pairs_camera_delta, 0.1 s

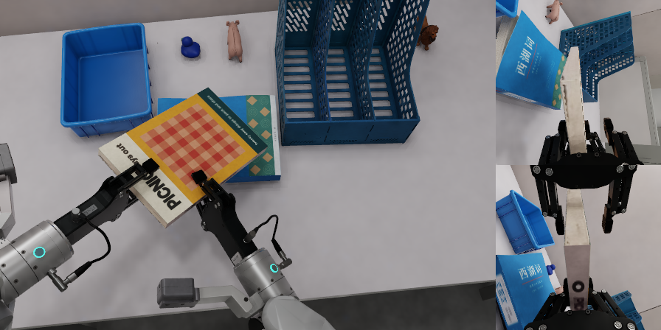R -77 25 635, -54 -79 29, 33 -51 -79, 17. L -147 17 598, 63 -51 58, 33 -50 -80, 48. Camera 750, 0 -43 -90

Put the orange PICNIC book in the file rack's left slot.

R: position x=+0 y=-2 z=-5 rotation rx=+0.4 ry=-0.3 rz=+0.1 grip=-17 | L: position x=-1 y=+1 z=+3 rotation rx=-0.1 ry=-0.1 rz=+0.0 grip=+1
